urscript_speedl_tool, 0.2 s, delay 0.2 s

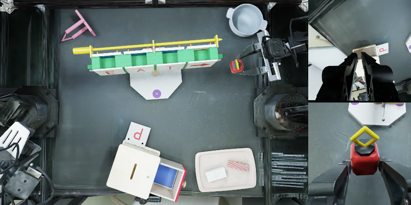R 263 713 145, -79 58 -20, -21 5 98, 36. L -315 571 -103, 20 97 -13, 55 0 84, 5. Camera 862, -1 100 4, 100 1 0

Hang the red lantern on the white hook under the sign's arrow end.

speedl(in_tool([0.006, 0.013, 0.078, -0.06, 0.01, -0.01]), a=5) # right
rq_move(255) # right
speedl(in_tool([0.000, 0.000, 0.000, 0.00, 0.00, 0.00]), a=5) # left
rq_move(236) # left
